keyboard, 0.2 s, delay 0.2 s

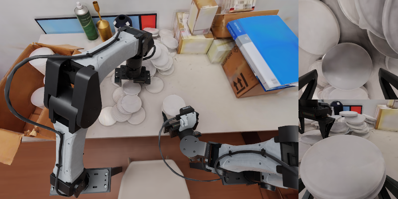R 102 529 179, -30 26 92, 95 0 31, 88. L -74 548 313, -15 99 -6, 99 16 5, 97. Camera 590, 1 92 40, 100 -1 0

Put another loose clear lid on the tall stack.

R> x12 L> a1 f5 s1 k1
